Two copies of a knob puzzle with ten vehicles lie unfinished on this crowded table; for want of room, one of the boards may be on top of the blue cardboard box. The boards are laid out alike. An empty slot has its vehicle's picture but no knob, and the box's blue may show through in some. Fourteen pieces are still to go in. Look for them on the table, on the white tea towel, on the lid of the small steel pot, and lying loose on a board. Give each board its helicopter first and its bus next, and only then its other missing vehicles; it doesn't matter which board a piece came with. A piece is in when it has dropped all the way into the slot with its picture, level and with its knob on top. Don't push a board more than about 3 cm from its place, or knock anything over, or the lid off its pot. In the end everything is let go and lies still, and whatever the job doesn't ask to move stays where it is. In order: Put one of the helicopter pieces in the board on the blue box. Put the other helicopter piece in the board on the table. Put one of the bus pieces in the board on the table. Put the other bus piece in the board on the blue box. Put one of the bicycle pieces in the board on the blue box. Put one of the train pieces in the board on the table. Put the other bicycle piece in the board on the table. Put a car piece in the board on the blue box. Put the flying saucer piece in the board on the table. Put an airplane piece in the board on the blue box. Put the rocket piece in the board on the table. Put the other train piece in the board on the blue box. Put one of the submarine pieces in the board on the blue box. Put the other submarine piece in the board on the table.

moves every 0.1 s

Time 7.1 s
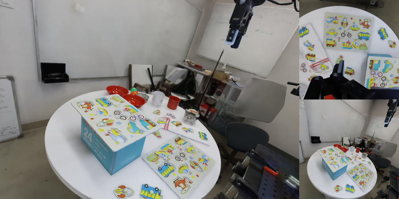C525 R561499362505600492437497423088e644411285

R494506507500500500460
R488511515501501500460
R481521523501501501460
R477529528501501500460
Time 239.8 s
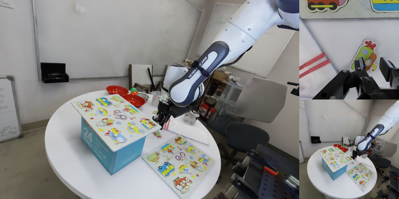C525 R540613407502600500428501431031e592460356

R496512506
R496512506
R496513505
R497513505
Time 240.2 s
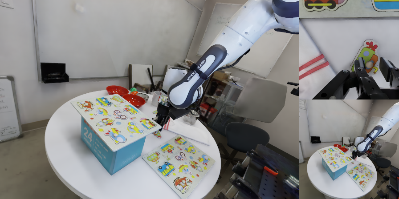C525 R540616407502600499428501431031e591462357

R497511505
R497508505
R496505505
R496503505
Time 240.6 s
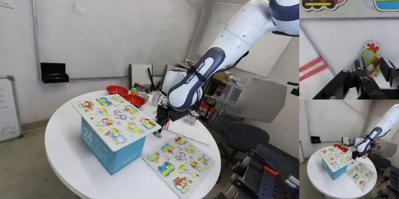C525 R540618407502600499428501431031e591464357

R496502505
R497502504
R498502502
hold
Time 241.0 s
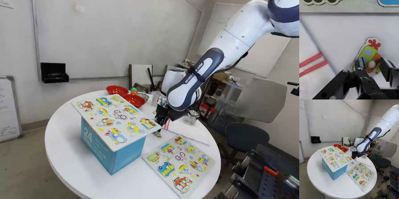C525 R539619408501600500429501429031e591464358

hold
hold
hold
hold
R500499499500500500470
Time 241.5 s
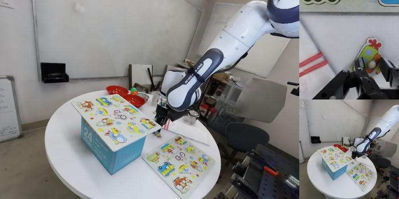C525 R539619408501600500429501429029e591465358

R500499499500500500470
R500499499500500500473
R500499499500500500484
R500499499500500500488
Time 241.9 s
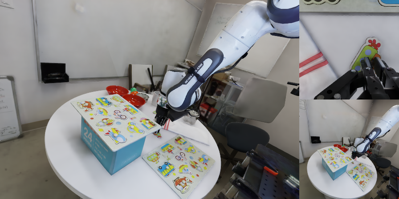C525 R539619408501600500429501429012e591464358

R500499499500500500488
R500499499500500500488
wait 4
R500492499
R500486499
R499471499500497500490
R498458498499494500490
R491443494499492499490
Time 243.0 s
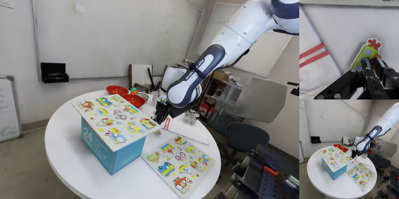C525 R537613410499600502432501427012e591461356

R486434491498491499490
R479431488498491498490
R474432486497491498490
R470438486497491497490
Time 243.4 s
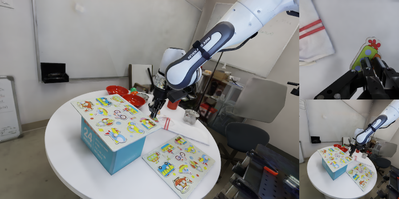C525 R528595409498600502439500421012e593451352

R466444486498491497490
R461449489498491497490
R456452491498491497490
R452455492499490497490
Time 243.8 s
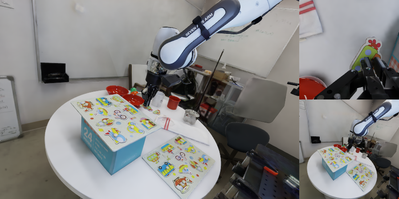C525 R514579405498600501447500415012e592445347

R450457494499491497490
R454464495499492497490
R457469497499493497490
R462476499499494497490
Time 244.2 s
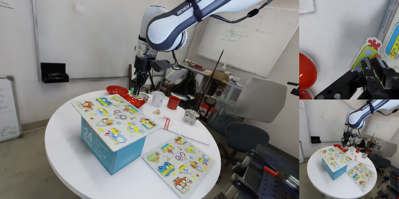C525 R500567403499600501455501411012e588445343

R461485500498494497490
R458492500498494497490
R458497501498494498490
R465510502499495498490
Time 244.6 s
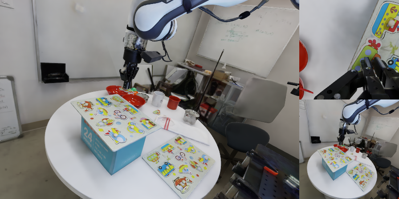C525 R488562401499600501461500408012e583450343

R475519504499495498490
R484524506499496498490
R490524507499497497490
R493519508500498497490
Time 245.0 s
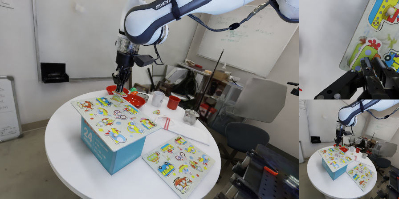C525 R482568400498600499466499406012e579456344

R495514508500497497490
R498511507501497497490
R500510507501497497490
R501510507501497497490
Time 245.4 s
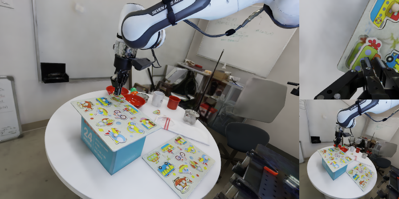C525 R481572400498600499468498405012e578460344

R502511507501497497490
R502509508502497497490
R501507508502498497490
R501504508502499497490
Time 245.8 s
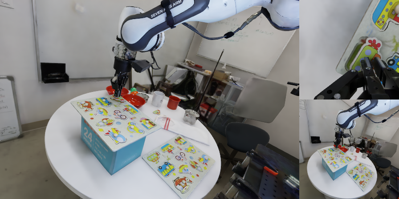C525 R481574400499600498471498404012e578461345

R501502508502499497490
R501502508502500497490
R502502508502500497490
R502502506
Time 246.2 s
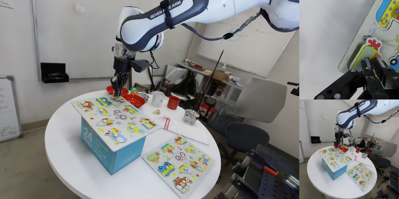C525 R481574401500600499472499404012e577462345

R502502504
R501501502
hold
hold
